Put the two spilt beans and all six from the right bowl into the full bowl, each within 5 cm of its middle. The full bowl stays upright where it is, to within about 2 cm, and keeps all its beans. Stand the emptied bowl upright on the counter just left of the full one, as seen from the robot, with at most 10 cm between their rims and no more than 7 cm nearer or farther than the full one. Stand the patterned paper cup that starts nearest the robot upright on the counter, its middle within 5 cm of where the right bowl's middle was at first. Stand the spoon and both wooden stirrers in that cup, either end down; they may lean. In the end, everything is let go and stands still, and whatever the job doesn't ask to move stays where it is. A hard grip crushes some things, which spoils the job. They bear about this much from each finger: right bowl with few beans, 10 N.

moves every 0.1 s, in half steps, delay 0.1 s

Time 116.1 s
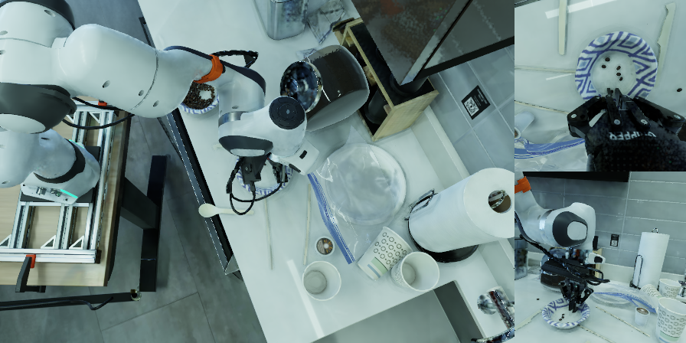C573 R510764336497600500484500599015e413632335

R494512500
R494508500
R494504500
R494504500
R494502500
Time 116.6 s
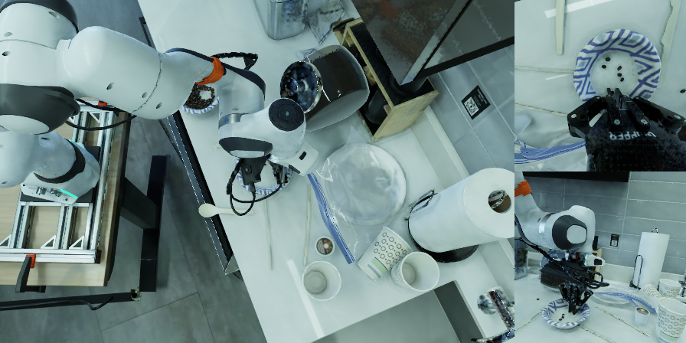C573 R510766336498600500484500599015e414632335

R492500500
R492500500
R492500500
R492500500
R492500500
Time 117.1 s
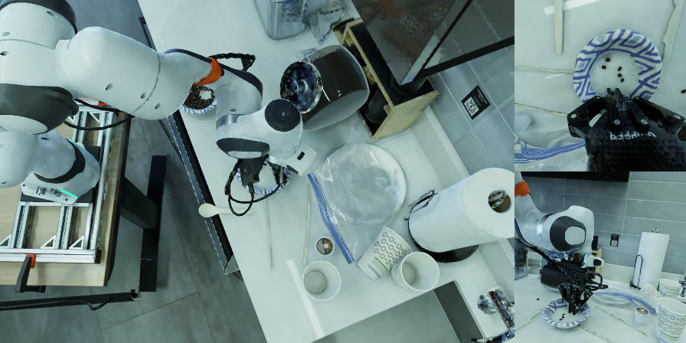C573 R510766336500600500484500599015e413632335

R494500500
hold
hold
hold
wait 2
R500500500500500500484
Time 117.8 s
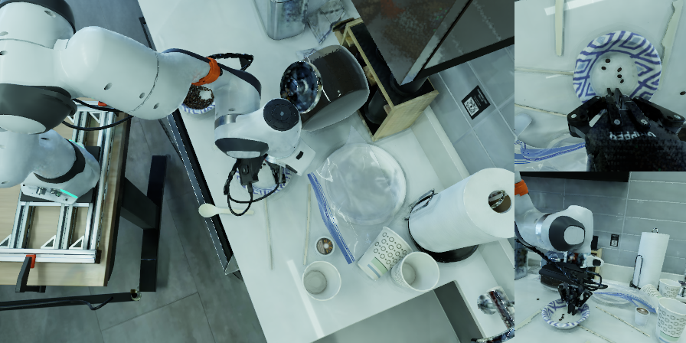C573 R509766336499600500484500599015e413632334

R500500500500500500484
R500500500500500500487
R500500502500500500494
R500468504500500500494
R500436504500500500494
R473406531
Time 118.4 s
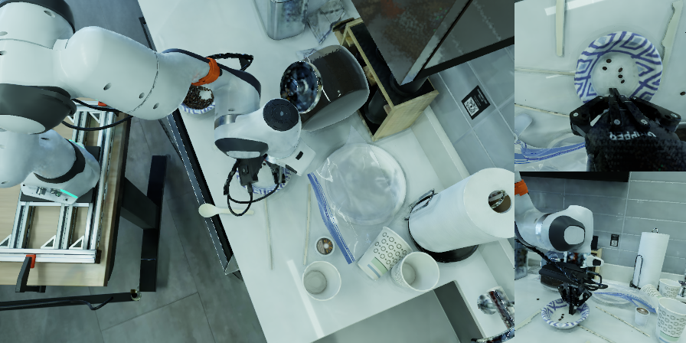C573 R509766336499600500483500599006e412631335

R447384559500498500494
R412406592
R385436615500498500494
R369466627
R365482629500500500494
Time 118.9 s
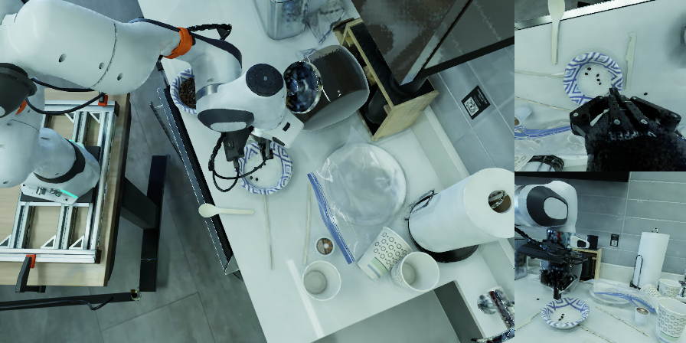C573 R498752349499600500479500598006e398624338

R369486625502500498494
R377486623
R381484623504502494494
R383484625504502494494
R389484621504500492494
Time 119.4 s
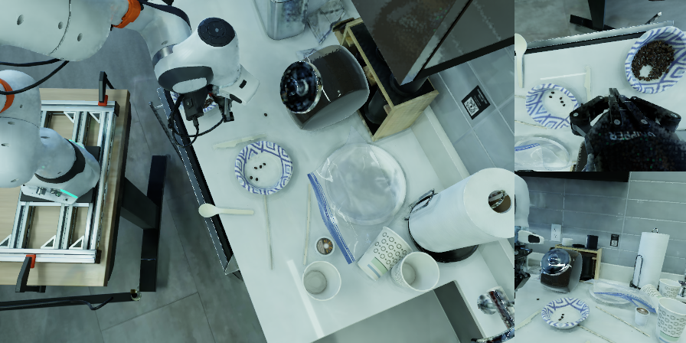C573 R472752373496600498475501597006e383619342

R397486618504500492494
R420506594504502492494
R442524575506504494494
R471538547506506496494
R491546532506508498494
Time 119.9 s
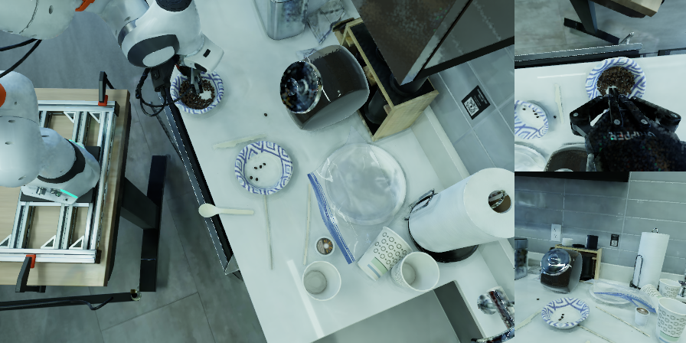C573 R453755391498600497472502596006e374618344

R505534524506508498494
R513522522506506498494
R518508520504506498494
R518500518504506496494
R520496518504506496494
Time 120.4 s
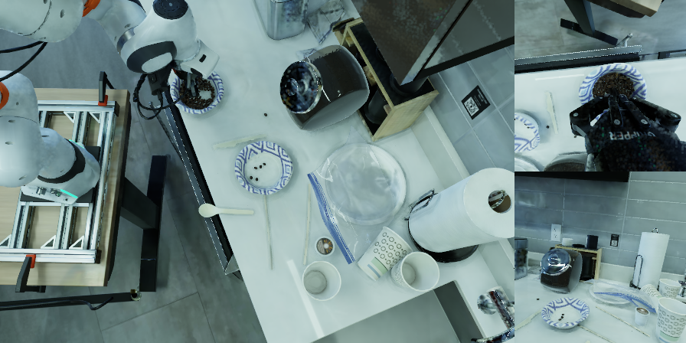C573 R451761392497600498473501596006e377618346

R520494518504504496494
R516496516
R512498512
R508498510
R504500506
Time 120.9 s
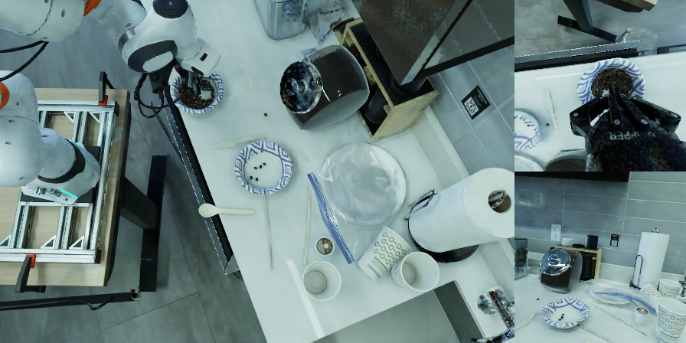C573 R453760393499600500475500597006e378618346

hold
hold
hold
hold
hold
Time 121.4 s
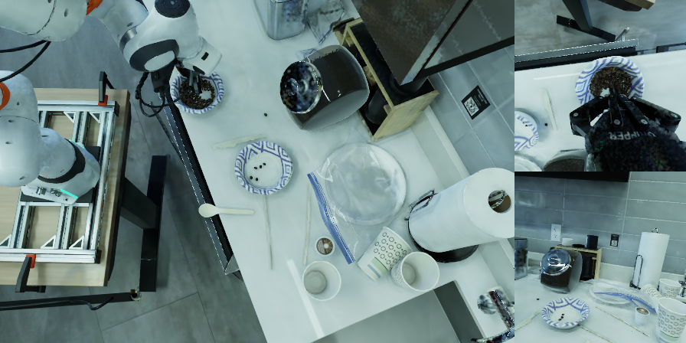C573 R453760394499600500475500597006e379618346

hold
R498498498500500500514
R498498498500500500513
R504470492500500500512
R508442486
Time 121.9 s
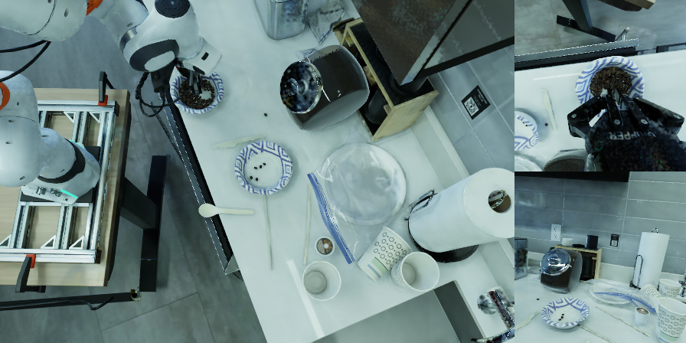C573 R454760394499600500475500597017e378618346

R535436445500498500500
R556438405500494500500
R573456374500492502500
R581476356500492504500
R586490352500492504500
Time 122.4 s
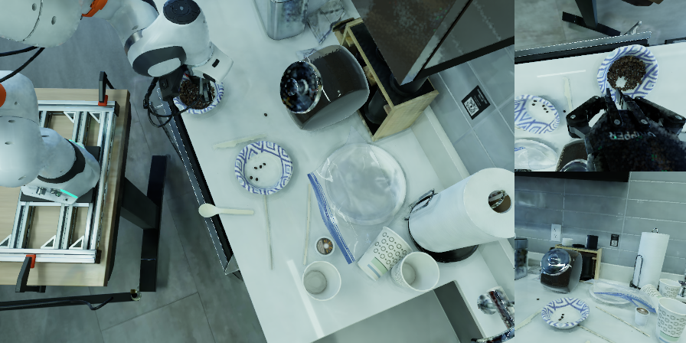C573 R464752382501600500475500597019e375618342

R589496354500490504500
R591502358500488506500
R593506362500488506500
R595506364500488506500
R597508364500488506500
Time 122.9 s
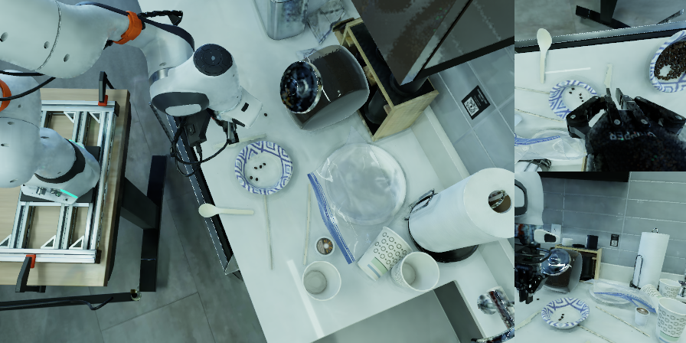C573 R481750353502600500473500596019e382619338

R593510372500488506500
R589512378500488506500
R566526416500490506500
R543540449500492506500
R522534481502492506500
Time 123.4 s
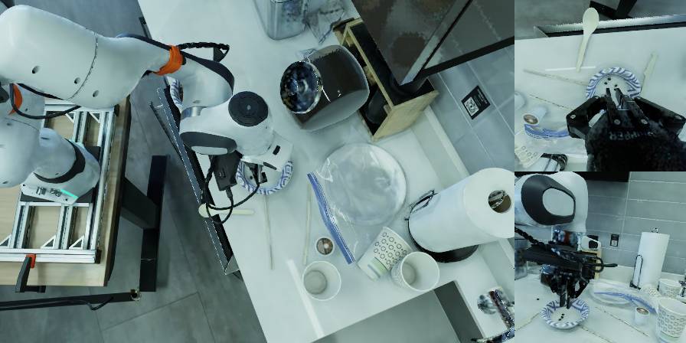C573 R496752330501600499470501595019e395622335

R510522498502494504500
R508508500502494502500
R506500500502494500500
R504496500
R504498502
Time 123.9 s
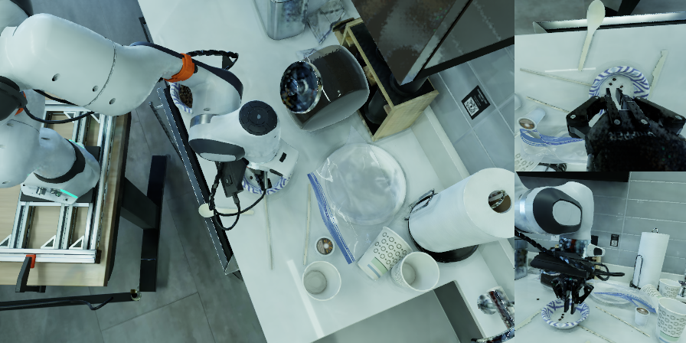C573 R498756329499600499469501595019e400624334

hold
hold
hold
hold
hold
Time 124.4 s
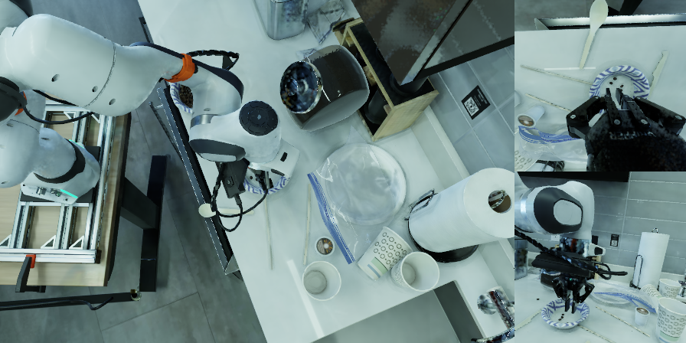C573 R498755329500600499466501594019e400624334

hold
hold
hold
hold
hold
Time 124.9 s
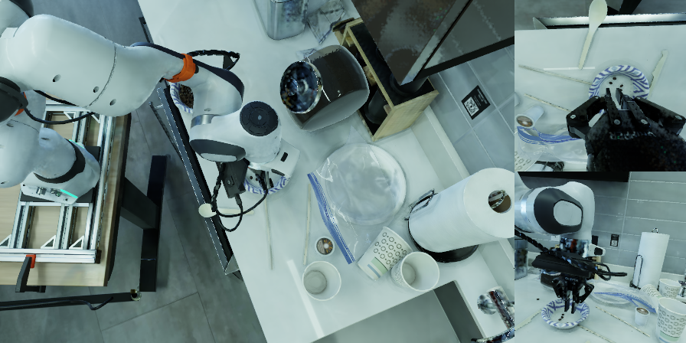C573 R498756329500600500466500594019e400624334

hold
R498516500500494502500
R496530500500490500500
R496538502500488500500
R498540502500490498500
R504536502500490496500
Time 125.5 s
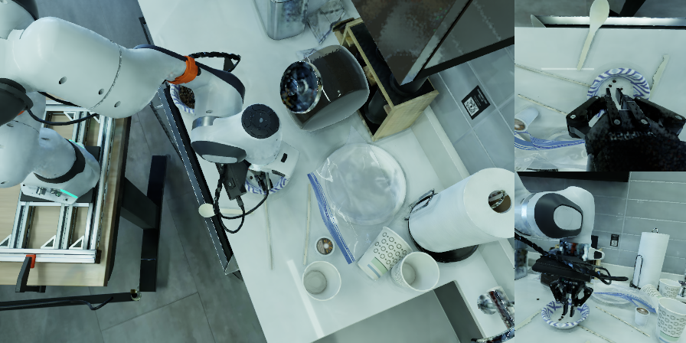C573 R497759329497600500462499593019e402625334

R504528502500492496500
R504524500500496496500
R506522500500498494500
R508520498498498494500
R508518498498500494500
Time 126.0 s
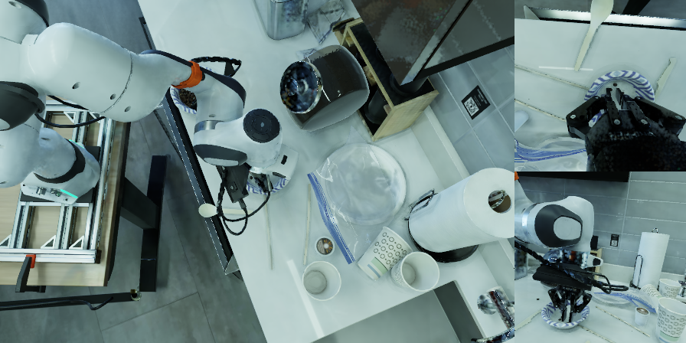C573 R497764330496600500459498591019e405627334

R506516500498500494500
R506512500498500494500
R506508498498500494500
R506504498498500494500
R506504498498500494500
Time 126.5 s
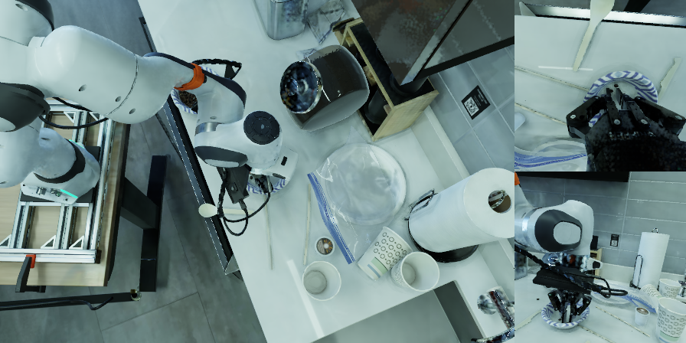C573 R497766330496600500459498591019e406627334

R506502498498500494500
R506502498498500494500
R502504498
R498504500
R496502500
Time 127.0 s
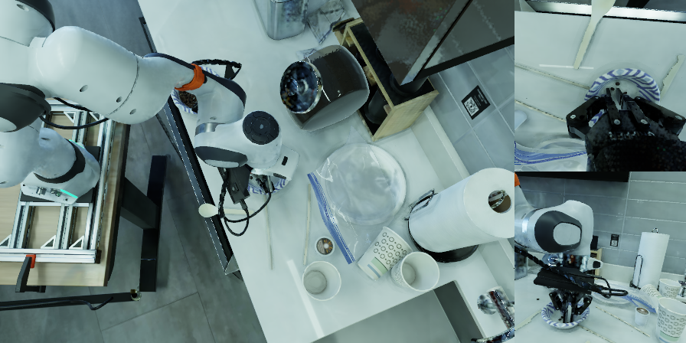C573 R498766330499600500459499591019e406627333

R494500500
R496500500
R496498500
R496498500
R496498500500500500481
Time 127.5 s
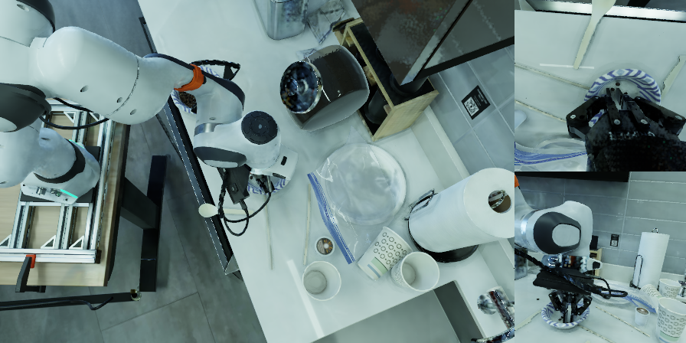C573 R498766330499600500458500591019e406627334

R494498500500500500481
R494500500500502500484
R494500500500502500493
R496500500500502502493
R496498500500502502493
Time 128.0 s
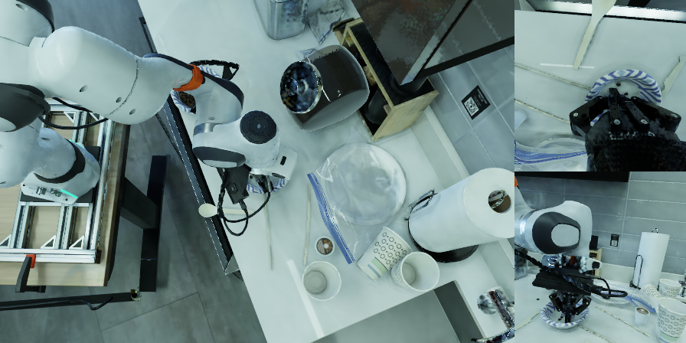C573 R498766330500600500458500591006e406627334

R496468502
R496438502
R477408531500498502493
R459384563
R430406602500496500493
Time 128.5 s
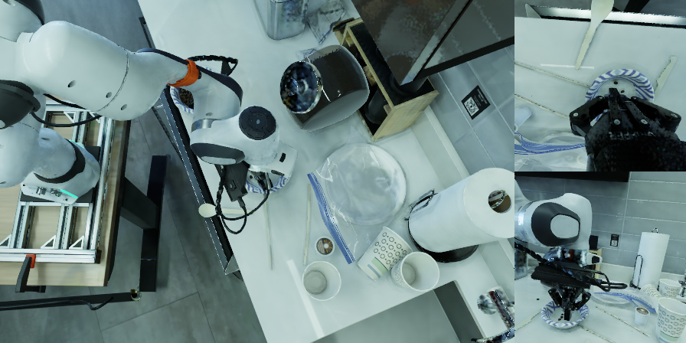C573 R497760331499600500459500591006e402625334

R407436628500494500493
R393466640500494502493
R389484639
R393488636500496500493
R399488636500496498493
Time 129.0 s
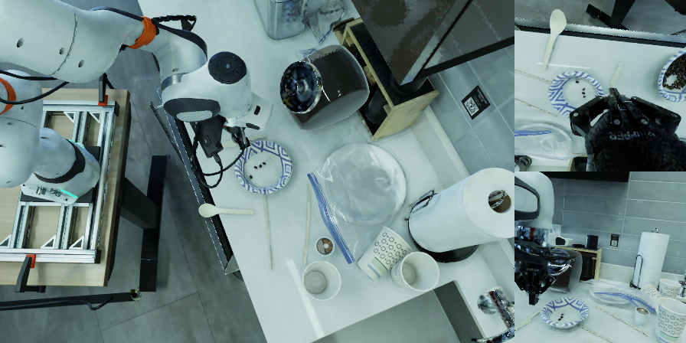C573 R481752355498600499455500589006e385619339

R403486636502496498493
R407484640504496496493
R415486634504496496493
R421490626504496496493
R440510601
